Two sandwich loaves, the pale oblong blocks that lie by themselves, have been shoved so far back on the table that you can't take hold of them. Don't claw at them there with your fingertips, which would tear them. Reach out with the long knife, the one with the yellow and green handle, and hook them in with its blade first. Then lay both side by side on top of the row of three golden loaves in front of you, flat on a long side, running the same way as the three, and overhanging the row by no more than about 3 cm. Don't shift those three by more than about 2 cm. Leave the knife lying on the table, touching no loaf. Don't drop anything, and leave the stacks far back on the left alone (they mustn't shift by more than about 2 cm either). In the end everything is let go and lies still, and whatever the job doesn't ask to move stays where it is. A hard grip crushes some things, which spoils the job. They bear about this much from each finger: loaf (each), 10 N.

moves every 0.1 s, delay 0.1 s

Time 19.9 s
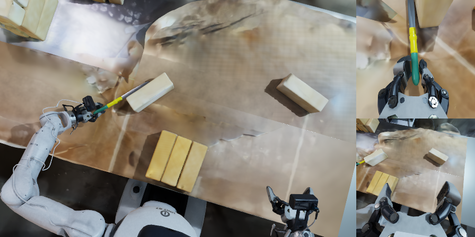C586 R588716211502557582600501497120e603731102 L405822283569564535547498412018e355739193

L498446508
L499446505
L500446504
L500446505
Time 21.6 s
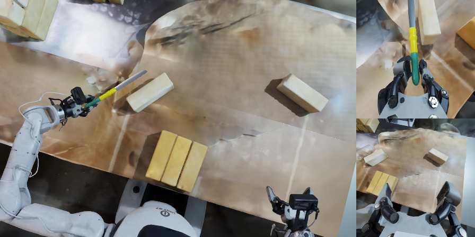C586 R588716211502557582600501497120e603731102 L410793286567563539551499414018e353731188

L524499500500497500490
L531500503500494500490
L540500499500496499490
L526500499
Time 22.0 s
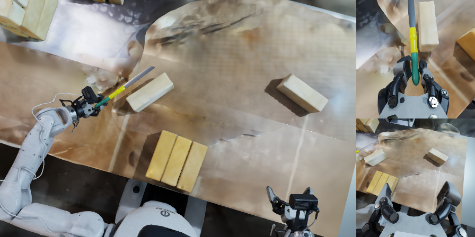C586 R588716211502557582600501497120e603731102 L421793287564563544557499418018e353732189

L526500500500498500490
L531500503500495501490
L541499500500496500490
L526499499
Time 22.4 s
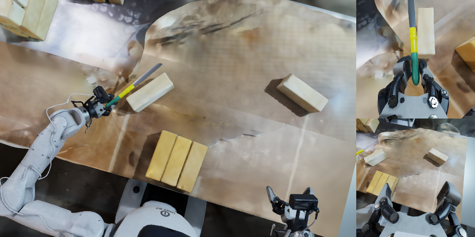C586 R588716211502557582600501497120e603731102 L432793289560564548562500422018e354734192

L526499499500497499490
L531500503500494500490
L541499500500496499490
L527499499
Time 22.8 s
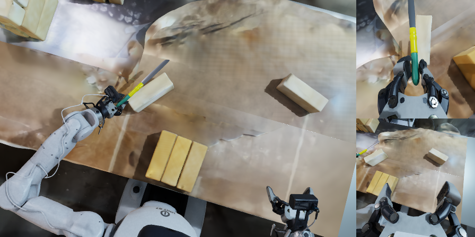C586 R588716211502557582600501497120e603731102 L444793289557564552567499426018e357737197

L526499500500497500490
L531500503500494501490
L541498500501496500490
L526498500
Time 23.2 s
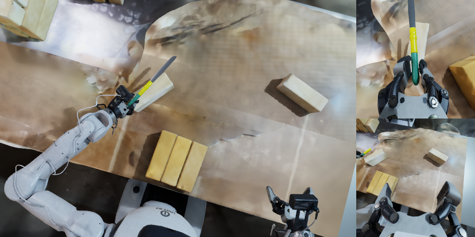C586 R588716211502557582600501497120e603731102 L455793291553564556573500431018e361742204

L526499500500498499490
L530500503500495500490
L539500500500495500490
L526501499500497500490
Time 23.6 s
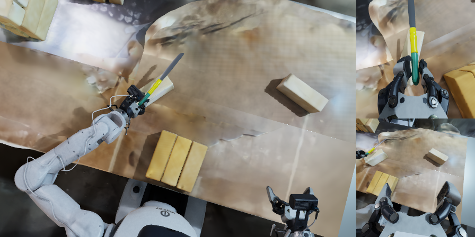C586 R588716211502557582600501497120e603731102 L467792292549564559577500436018e368746211

L526501499500498500490
L530501502500495501490
L539501501499495500490
L525501500500497500490
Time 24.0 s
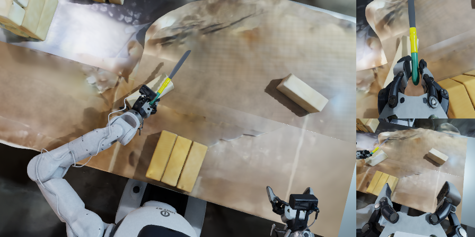C586 R588716211502557582600501497120e603731102 L479793292546564562581499441018e377750218

L524501501500497500490
L530502503500494501490
L539501500500495500490
L525501500
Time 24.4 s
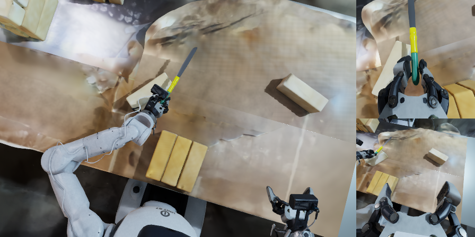C586 R588716211502557582600501497120e603731102 L491793293541564565585499447018e388753225

L524501501500497500490
L529501503500494501490
L539501500500495501490
L524501501500497501490
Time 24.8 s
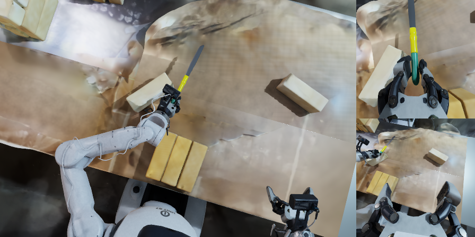C586 R588716211502557582600501497120e603731102 L502793294537565567588500453018e401754229

L524501501500497500490
L529502504500494500490e537507504
L538502500500495501490e546508503
L524502500500496500490
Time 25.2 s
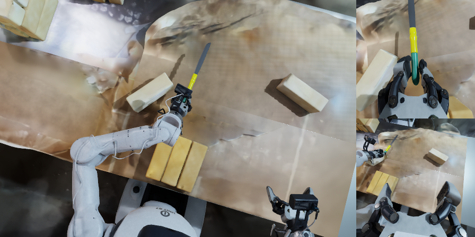C586 R588716211502557582600501497120e603731102 L513793295532565569591500458018e414756232

L522507501500497500490
L526513504500495500490
L533517501500495500490
L520513500500497501490
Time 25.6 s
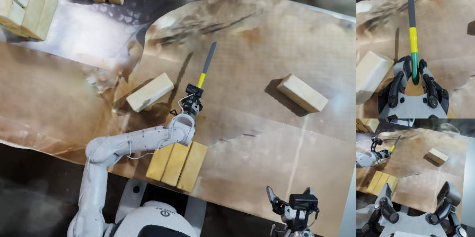C586 R588716211502557582600501497120e603731102 L524797296528565571593499464018e427759231

L511520500500498501490e517517490
L509529502e517524486
L512540496498498500490
L507524499
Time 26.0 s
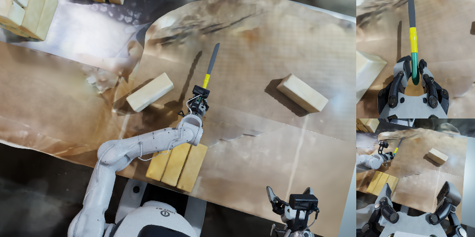C586 R588716211502557582600501497120e603731102 L529807297526565572594500466018e435764227

L503524499
L501529501
L500535498
L500526498e506518486
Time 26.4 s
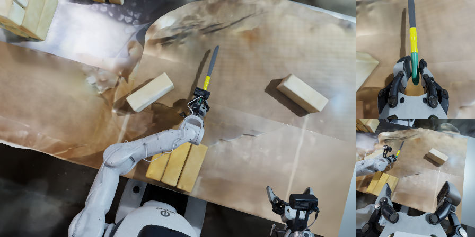C586 R588716211502557582600501497120e603731102 L529818297525565572594500467018e438770223

L500520498e505516487
L500520497
L500516499
L501512499
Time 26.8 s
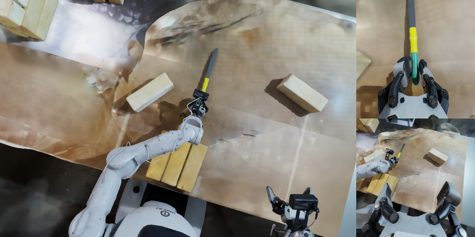C586 R588716211502557582600501497120e603731102 L529825297525565572594500467018e440774219

L501509499
L501508499
L501507499
L501506499e504508492
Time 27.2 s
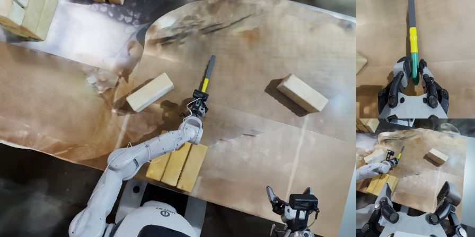C586 R588716211502557582600501497120e603731102 L529828297525565572594500467018e441776218

L501506499e504508492
L501508497
L501505499
L501503499500500500529
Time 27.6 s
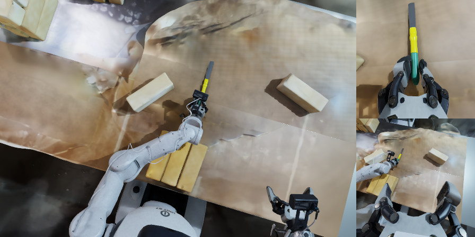C586 R588716211502557582600501497120e603731102 L529830297525565572594500467018e442778216

L501502499500500500529
L501501499500500500523
L501501499500500500506
hold
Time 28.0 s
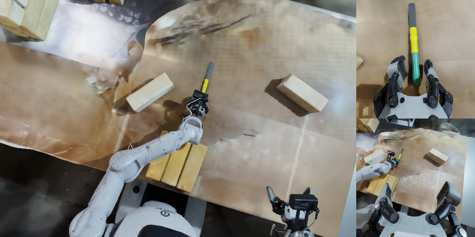C586 R588716211502557582600501497120e603731103 L530830297525565572594500467045e442777216

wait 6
R494510509 L500486500
R487521518499502500500 L500472500
R488519513 L500476502
R486518514499499500490e501496504 L495477502501501500511
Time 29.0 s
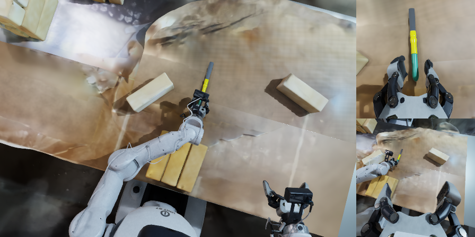C586 R584722216503558581600501495120e605732106 L530823297526565572594499467046e440776218

R487521518500501500490e503499510 L490473501500500501511
R484529520498502500494 L490464503501500500506e487495508
R487519514 L495476502e493500502
R485520514498499501494e497478496 L491479501500500499510
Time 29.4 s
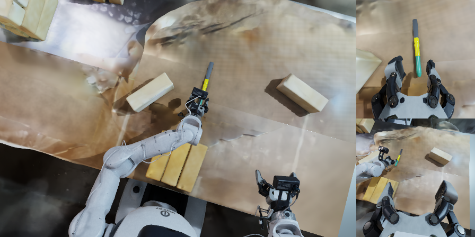C586 R579729223505558581600501493111e606730111 L527812297525565572594500466056e436773221

R486522519499501500494e492457490 L485476501500500500510
R486531520496502498500 L484467504501500500506
R489524512497501499500 L490477502
R489522512498501499494 L486479503499501501511e490499503
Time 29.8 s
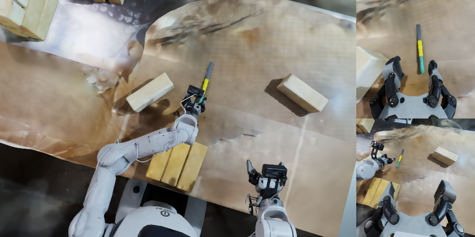C586 R574737230507558581600501491106e604719111 L522802297525565572594500466065e431771224

R486523518499501500494 L479479502497503503511e486498504
R483529520497501500500 L476474504497503502507
R489522513497501500500 L484481503
R489522512498501499493 L484488503497503502508
